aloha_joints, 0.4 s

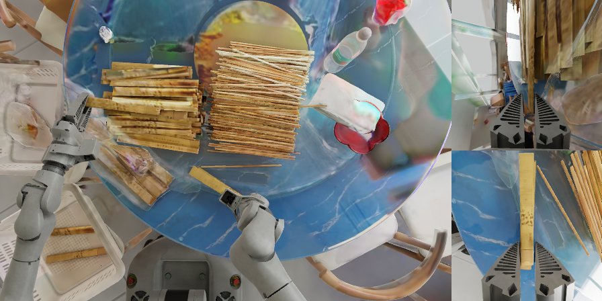R joints 66 -33 -134 -82 70 -56 42, 549 -255 50, 0 0 -100, 85 -52 0, 37. L joints 3 32 40 -61 42 6 -26, 881 263 95, 89 -11 -44, -44 5 -90, 29. Camera 667 -175 1007, 6 -1 -100, 1 -100 1
[0.056, 0.551, 0.695, -1.059, 0.729, 0.101, -0.452, 0.24, 1.144, -0.580, -2.346, -1.434, 1.218, -0.984, 0.738, 0.31]

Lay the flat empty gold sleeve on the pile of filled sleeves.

[0.058, 0.553, 0.692, -1.061, 0.725, 0.097, -0.451, 0.15, 1.144, -0.580, -2.346, -1.434, 1.218, -0.984, 0.739, 0.23]
